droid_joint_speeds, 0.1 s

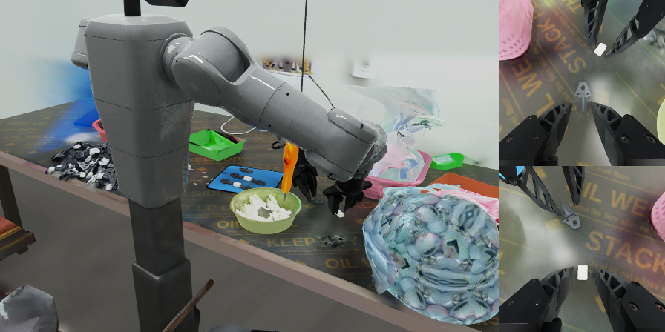R joints -61 -29 42 -88 14 35 51, 404 -300 16, 16 27 -95, 88 -48 0, 35. L joints 24 -92 7 -53 -43 42 -29, 434 -177 16, 5 -40 -91, -99 -12 0, 30. Camera -570 -789 626, 69 60 -40, 65 -76 0

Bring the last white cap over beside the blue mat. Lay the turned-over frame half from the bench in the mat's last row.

[0.00, 0.01, 0.01, -0.01, 0.01, 0.00, 0.00, 0.94, 0.00, 0.03, -0.02, -0.07, -0.01, 0.03, 0.05, 0.93]
